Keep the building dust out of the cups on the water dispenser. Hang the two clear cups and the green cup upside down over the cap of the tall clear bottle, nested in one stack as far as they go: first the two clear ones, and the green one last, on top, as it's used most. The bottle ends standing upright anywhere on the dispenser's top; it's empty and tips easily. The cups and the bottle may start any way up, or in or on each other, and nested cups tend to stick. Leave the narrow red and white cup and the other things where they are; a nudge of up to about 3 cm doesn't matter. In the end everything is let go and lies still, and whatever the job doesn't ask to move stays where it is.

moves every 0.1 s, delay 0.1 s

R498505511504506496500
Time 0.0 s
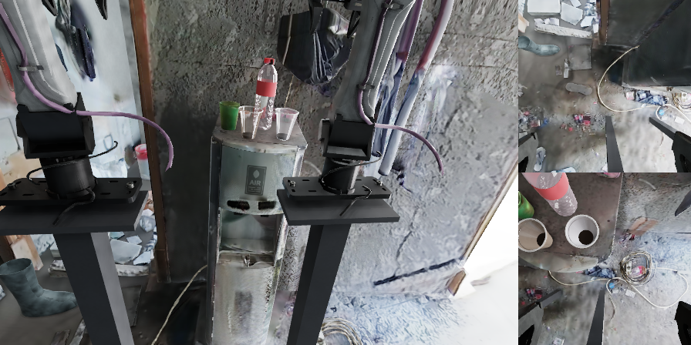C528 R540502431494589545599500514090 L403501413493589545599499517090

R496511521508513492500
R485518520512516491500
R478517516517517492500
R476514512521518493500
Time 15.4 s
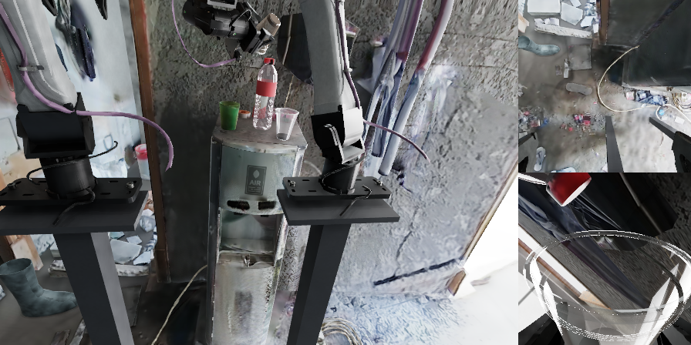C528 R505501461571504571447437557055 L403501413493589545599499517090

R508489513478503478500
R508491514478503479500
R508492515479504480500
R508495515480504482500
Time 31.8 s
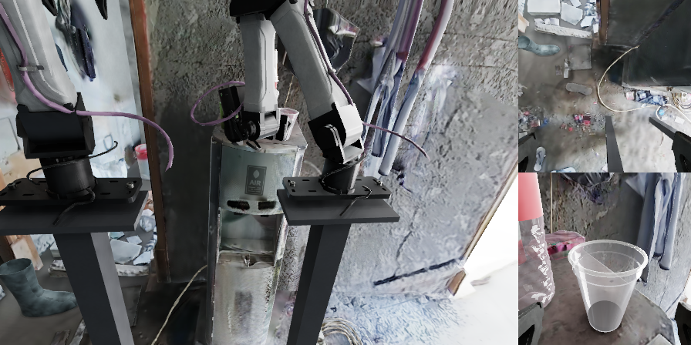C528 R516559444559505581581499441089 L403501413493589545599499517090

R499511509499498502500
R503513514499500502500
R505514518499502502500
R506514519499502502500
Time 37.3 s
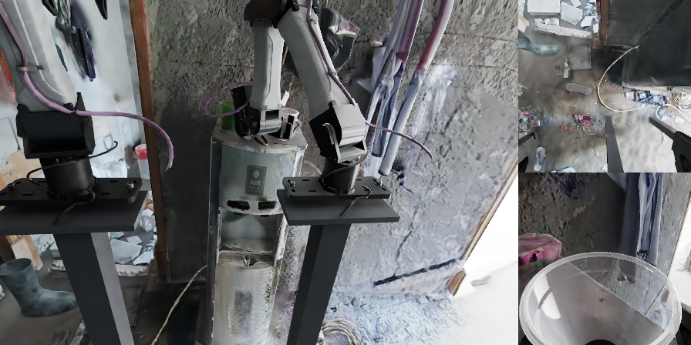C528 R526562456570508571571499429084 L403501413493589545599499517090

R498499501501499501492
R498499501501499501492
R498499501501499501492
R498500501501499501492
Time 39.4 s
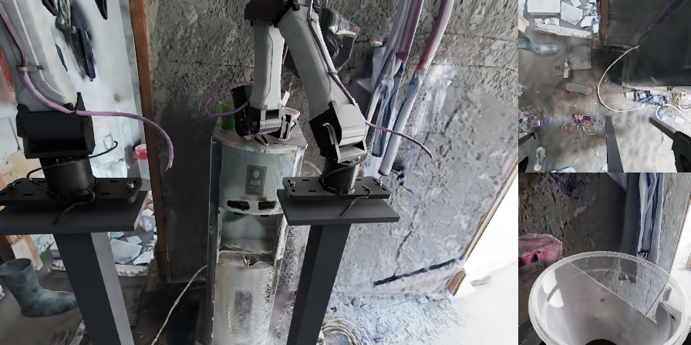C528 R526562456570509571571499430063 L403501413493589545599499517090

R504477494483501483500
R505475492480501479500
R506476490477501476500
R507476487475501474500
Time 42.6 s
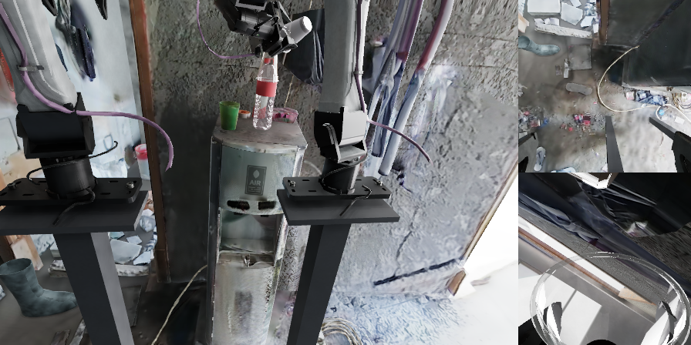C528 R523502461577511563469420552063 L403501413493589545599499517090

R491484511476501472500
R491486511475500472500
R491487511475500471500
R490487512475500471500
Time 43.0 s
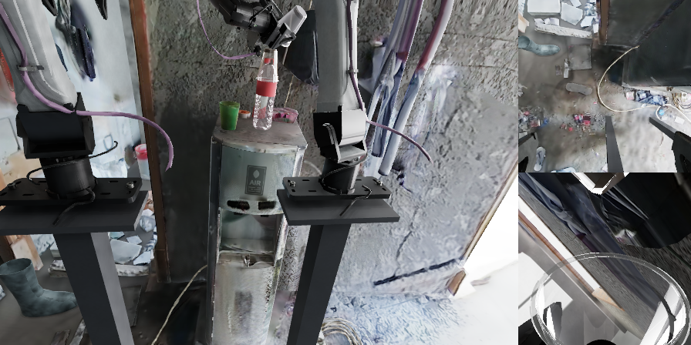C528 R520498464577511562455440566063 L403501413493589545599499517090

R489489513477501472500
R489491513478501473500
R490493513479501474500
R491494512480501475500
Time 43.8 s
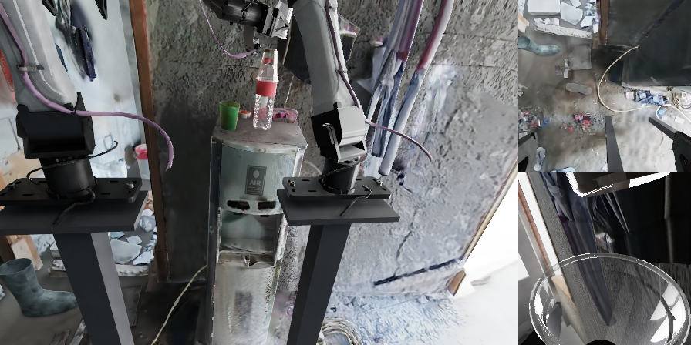C528 R515495472578510561442479578063 L403501413493589545599499517090

R494498507491501484500
R494497507491501485500
R494497507493501486500
R495497507494501487500
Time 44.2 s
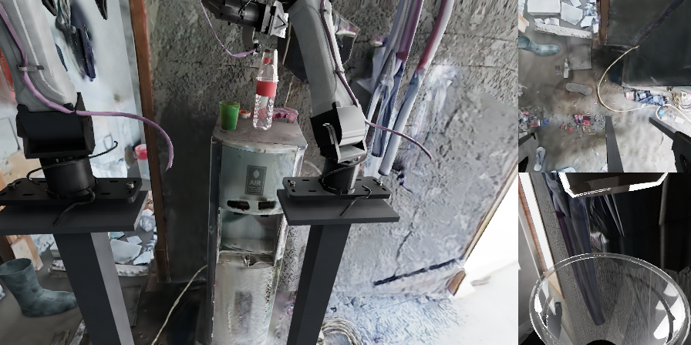C528 R513495474579510561440487579063 L403501413493589545599499517090

R495499507495501487500
R496498505496501488500
R497498504497502489500
R497497503498502490500
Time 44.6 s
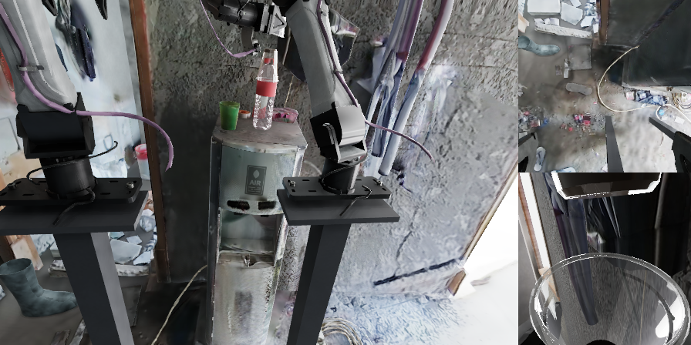C528 R513495475579510561439492579063 L403501413493589545599499517090

R498497503499502490500
R498498502499502490500
R499499502499501490500
R498498502500501491500
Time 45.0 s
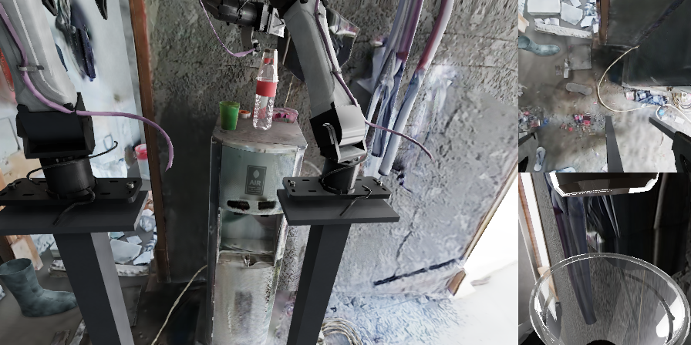C528 R512495476579510561440494579063 L403501413493589545599499517090

R498498502500501491500
R498498502500501491500
R499498501499501491500
R499498501499501491500
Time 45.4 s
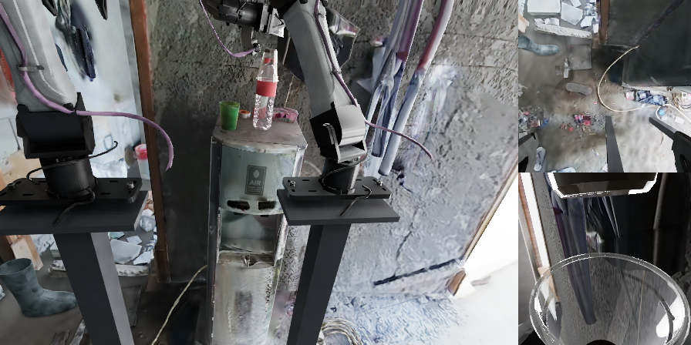C528 R512495476579510561440494579063 L403501413493589545599499517090

R499497501499501491500
R499496500500501491500
R500496500500501491500
R500495500500502491500
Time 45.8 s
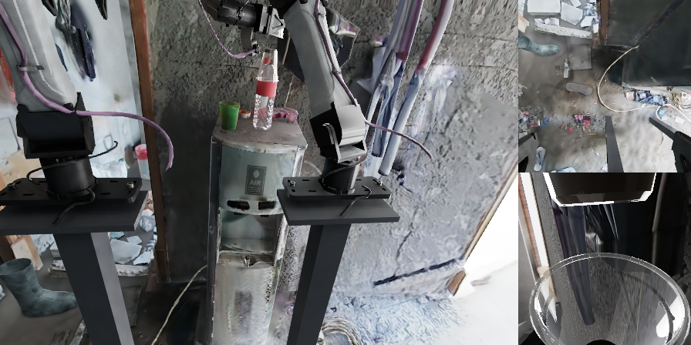C528 R512496476579510561439495579063 L403501413493589545599499517090

R500492499500502492500
R500491499501502492500
R500491500501502492500
R500493500501501492500
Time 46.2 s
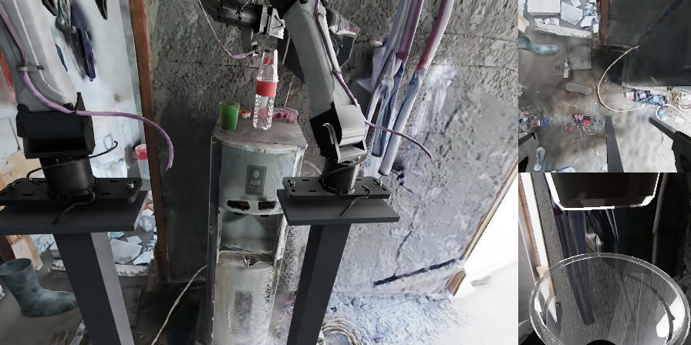C528 R512496476579510561439495579063 L403501413493589545599499517090

R499496501500501491500
R499498502500501491500
R499498501500501491500
R498505502500501492500
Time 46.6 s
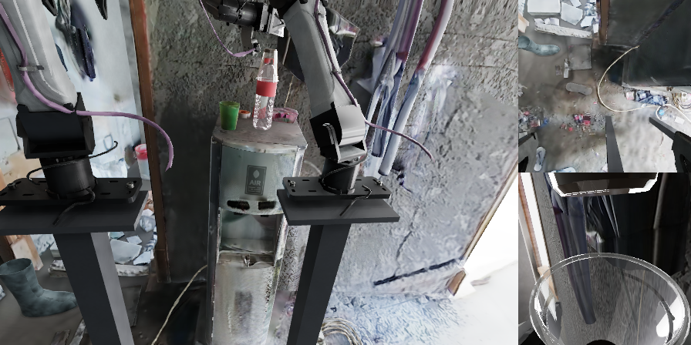C528 R512495476579510561440494579063 L403501413493589545599499517090

R497510503501501494500
R497514502501501493500
R497518501501501492500
R497522501500501492500
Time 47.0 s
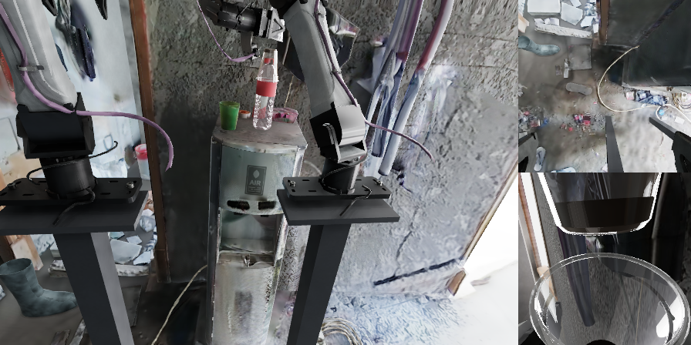C528 R512499476579510561440495579063 L403501413493589545599499517090

R497522501501500492500
R496521501501500492500
R496521501501500492500
R496516501502500493500
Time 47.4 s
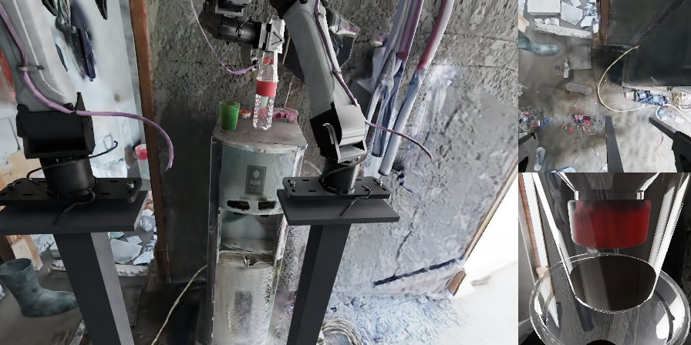C528 R512507476579510560440498580063 L403501413493589545599499517090

R496514501502500493500
R497513501502500492500
R497511501501500492500
R497506501501500492500
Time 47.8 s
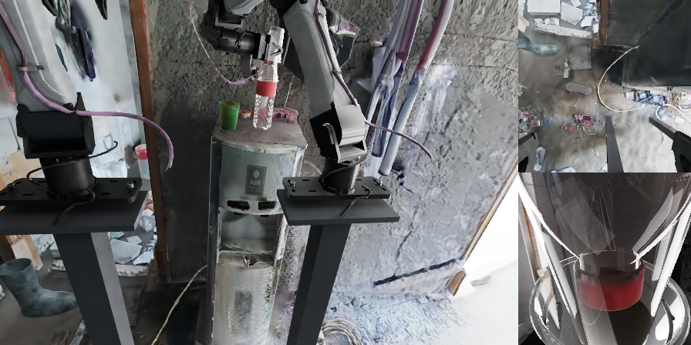C528 R512513476579510560440497580063 L403501413493589545599499517090

R497503500501500492500
R498502500501501492500
R498501499500501492500
R499500499500501491500
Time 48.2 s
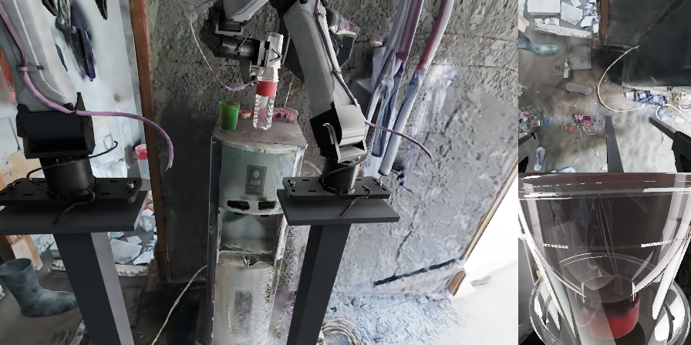C528 R512517476579510561439497579063 L403501413493589545599499517090

R498503498500501491500
R499504499500501491500
R499504498499501491500
R499504499499501491500
R498503499499501491500
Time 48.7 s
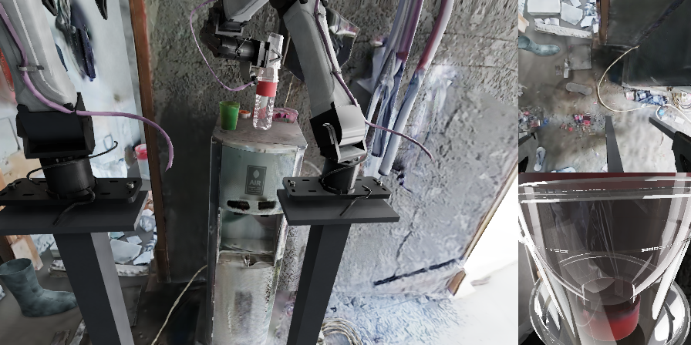C528 R512517476579510561439496579063 L403501413493589545599499517090

R498503499499501491500
R498503499499500491500
R498503500499500491500
R498503500499500491500
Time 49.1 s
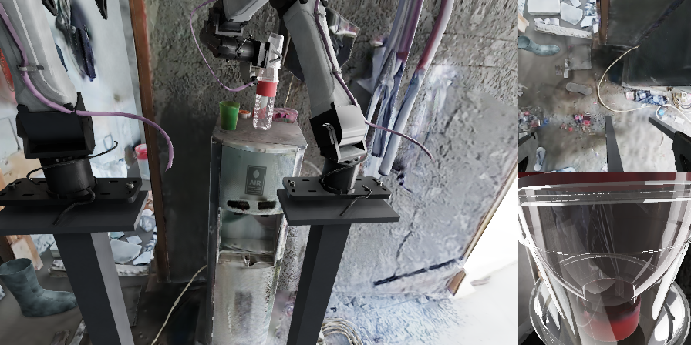C528 R512518476579510561440496580063 L403501413493589545599499517090

R498501500499501491500
R498498500500501491500
R498496499500501491500
R498496499500501491500
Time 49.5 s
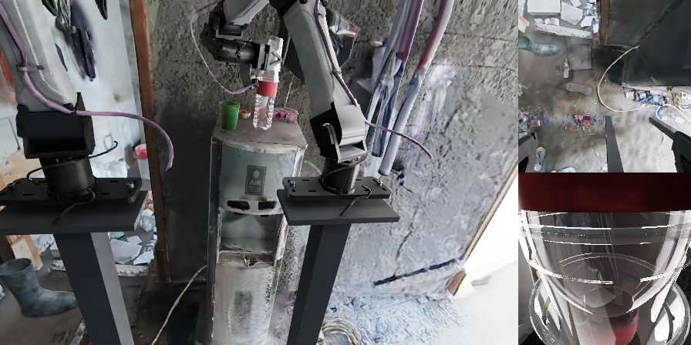C528 R512519476579510561439497579063 L403501413493589545599499517090

R498496499500501491500
R498496500500501492500
R498496500500501492500
R498495500500501492527
R497495500501501492527
R497496501501501492516
R497497501500501492500
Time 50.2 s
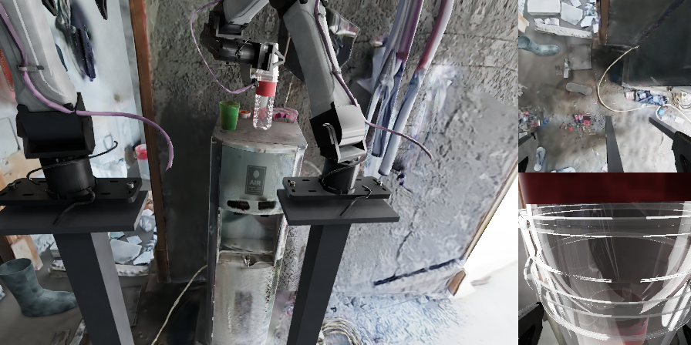C528 R512519476579510561439497580089 L403501413493589545599499517090

R497498501500501491500
R497499501500500491500
R497500501500500491500
R497500501500500491500
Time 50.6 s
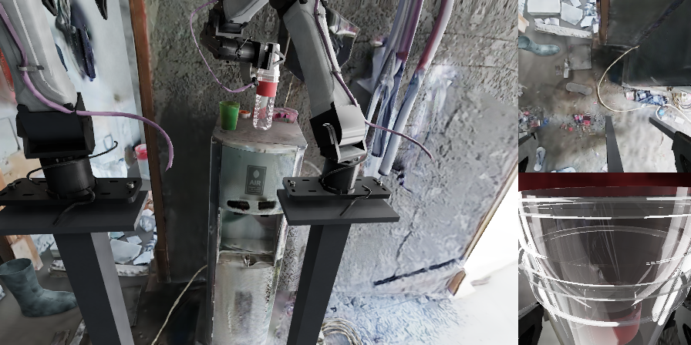C528 R512518476579510560440497580089 L403501413493589545599499517090

R498500500499500491500
R498499500499501491500
R498496499499501491500
R498494499500501492500
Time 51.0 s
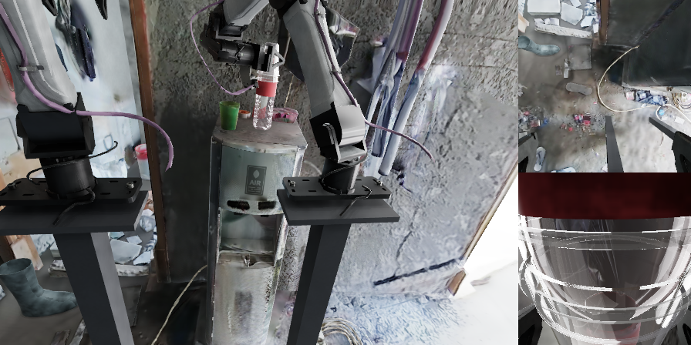C528 R512519476579509561439498579089 L403501413493589545599499517090

R498494499500501492500
R498494499500501492500
R498494500501501492500
R498494500501501492500
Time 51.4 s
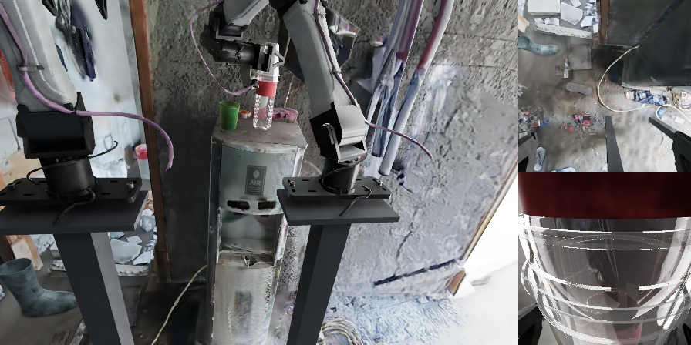C528 R512519476579509561439498579089 L403501413493589545599499517090

R498495500501501493500
R497495500501501492500
R497495501501500492500
R497495501500500492500
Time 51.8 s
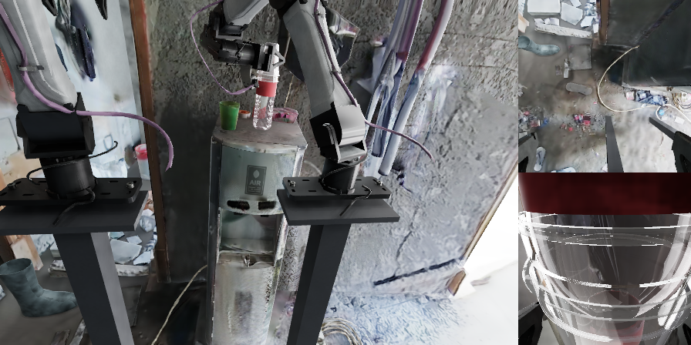C528 R512519475579509560439498580089 L403501413493589545599499517090

R497495501500501492500
R498496500500501492500
R498496499500501492500
R498496500500501492500
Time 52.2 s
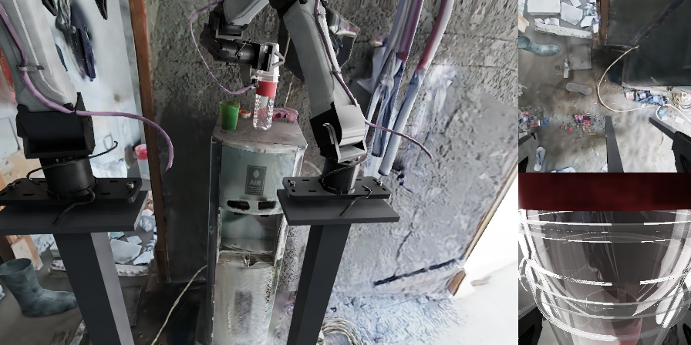C528 R512519476579509561439498579089 L403501413493589545599499517090

R487498492501497498500 L508504509502496493500
R476501484502493504500 L515508518505491486500
R468503474502489509500 L522516524504489480500
R464502466503486512500 L525522526502488476500
R473496473504489511500 L520518522501490480500
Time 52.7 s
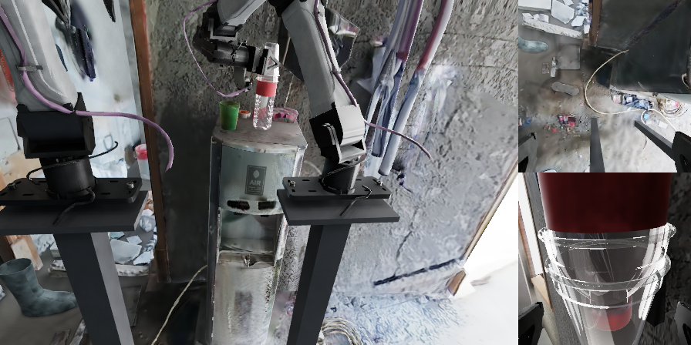C528 R506522471574514566434495575089 L407504416500588547596488524090

R488496473505492512500 L519517521500491481500
R501502470503495513500 L520516520500492482500
R509507465501495512500 L521518520499492482500
R513506464501496513500 L521520520497492482500
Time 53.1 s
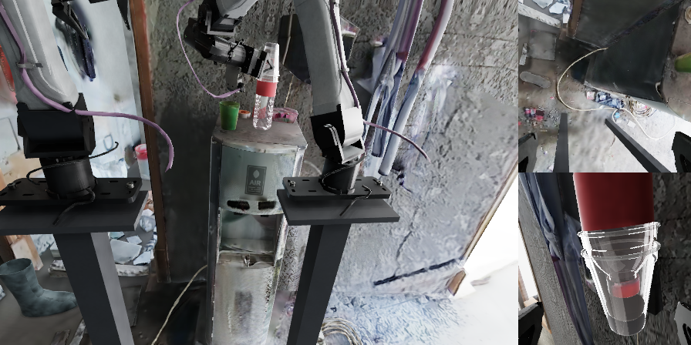C528 R504523460565522572429484569089 L412510421511588546590472533090

R512507464502496513500 L521519520496492482500
R514508465502497513500 L521518519495491481500
R509506477501498509500 L516514514497494486500
R511507477501498508500 L516514513496494486500
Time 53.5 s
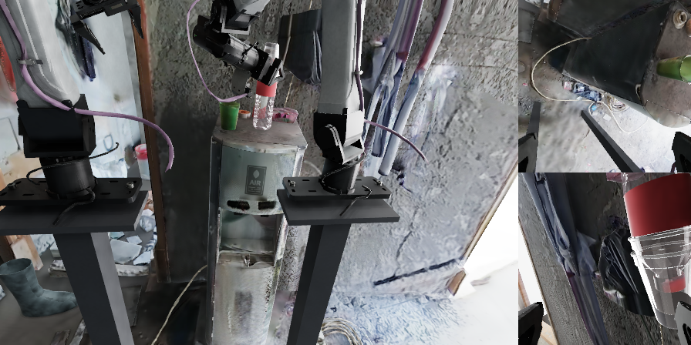C528 R510526448560531574430475567089 L417515427521587544581460542090

R514508475501498509500 L517515514495493485500
R520510468500498509500 L520518517494493483500
R512504478501499507500 L516516513495494486500
R511504479501499508500 L518516513494494486500
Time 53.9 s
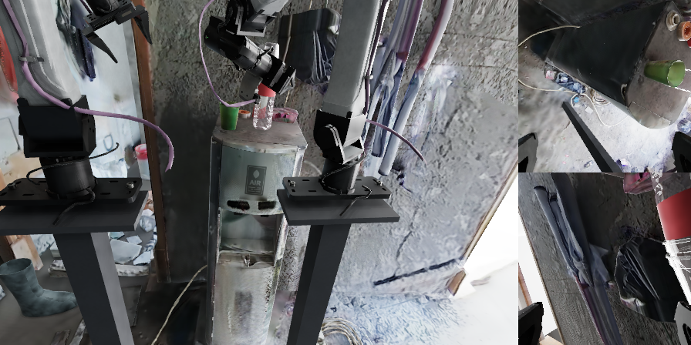C528 R516529439555538574432468567089 L421519431529586542573452549090

R515508475500499507500 L520516514494493484500
R520511471498499507500 L521518516493493483500
R521508469499499508500 L524522519491492481500
R521509469499499508500 L526524521490490479500
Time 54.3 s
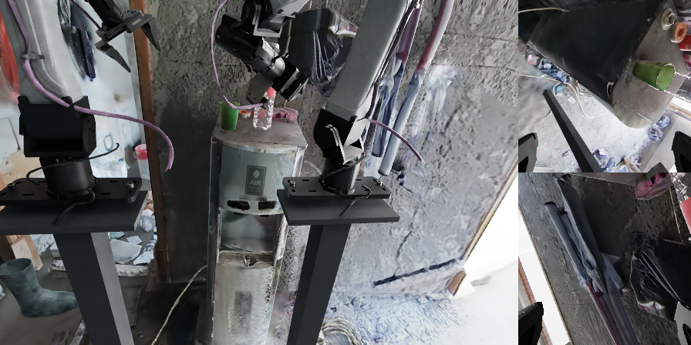C528 R522531431551543574436461567089 L426524435537584539562446557090

R516508475498499505500 L523519516492492482500
R516508476498499505500 L524520518491491481500
R515508476498499505500 L526521520490491479500
R517509475498498505500 L530526524488490476500
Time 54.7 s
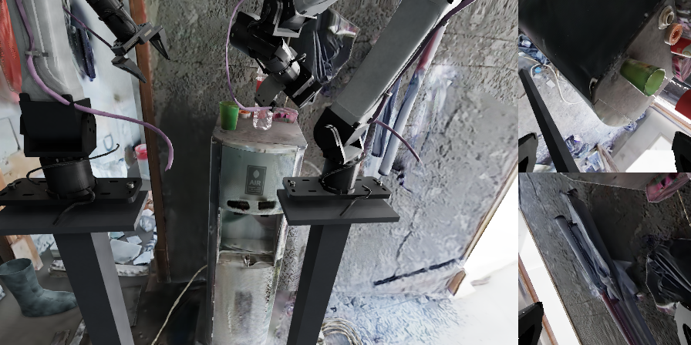C528 R528534423546549574441454567089 L432530441547581536547443567090

R516507477499498504500 L532529526486490474500
R511505482499498503500 L532527526486490474500
R508505486499498502500 L532525526486490474500
R505503492 L533523526486491473500
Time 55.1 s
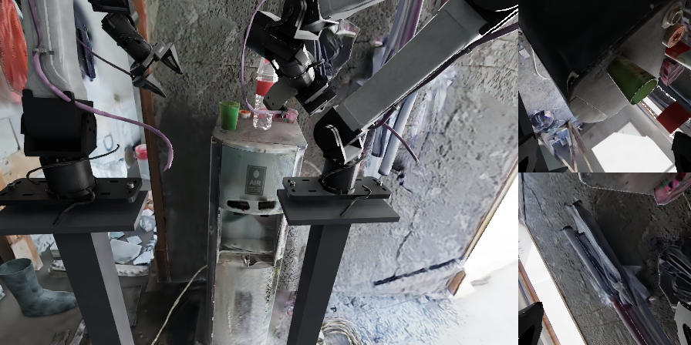C528 R533535416540552575445448566089 L440541448560574530527445579090

R503503496 L533521526486491473500
R501502498499499496500 L532520527486492473500
R501501499499499496500 L531518527486493473500
R501501499500499495500 L530516526485494474500
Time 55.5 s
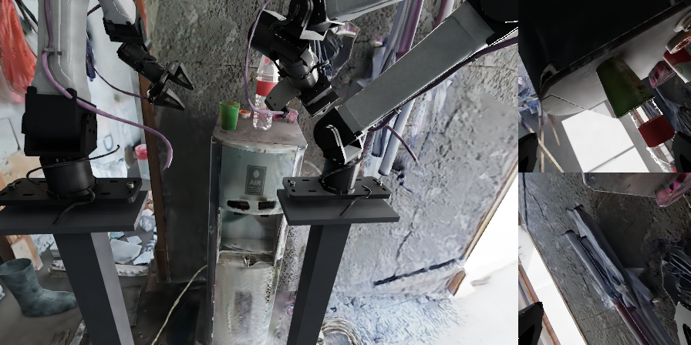C528 R534536414539554575446447566089 L448551455573563526507455589090

R500501500500499496500 L530516523484496474500
R501501500500499495500 L522508515488497480500
R501500500500499495500 L520507512487498481500
R501500500500499496500 L518506510487499483500
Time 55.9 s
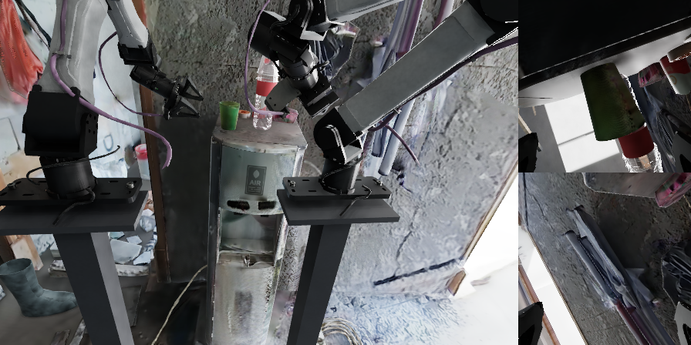C528 R533536414539554575446447566089 L455559461583551523494467594090

R501499500500499496500 L517507509488500484500
R501500500500499495500 L516511505487500485500
R501500500500499495500 L515509502487501486500
R501500500500499495500 L513507503488501487500
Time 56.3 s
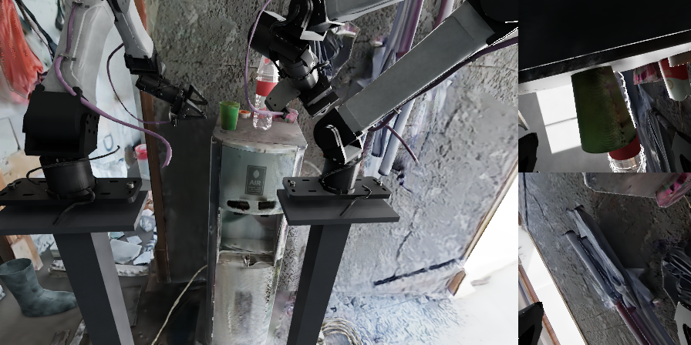C528 R534536414539554575446447566089 L459562464588543520489478597090

R501500500500499496500 L510503502491501490500
R501500500500499496500 L510503500491501490500
R501499501500499496500 L510503499490501490500
R501499501500499496500 L510505500490501490500
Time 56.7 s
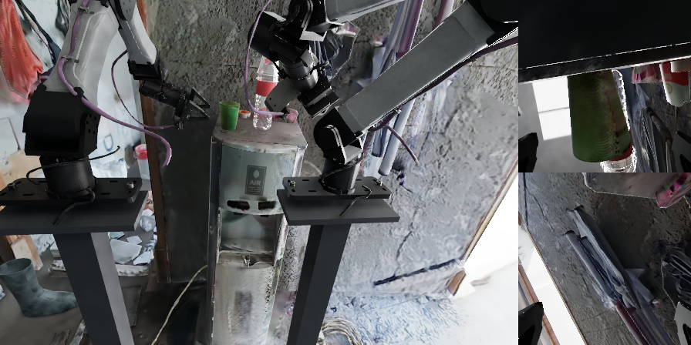C528 R533536414539554575446447566089 L461563466591538518487486598090

R501499501500499496500 L510507499489502490500
R501499501500499496500 L510506498489502490500
R501499501500499496500 L508505498490502491500
R501499501500499496500 L507504496491501492500
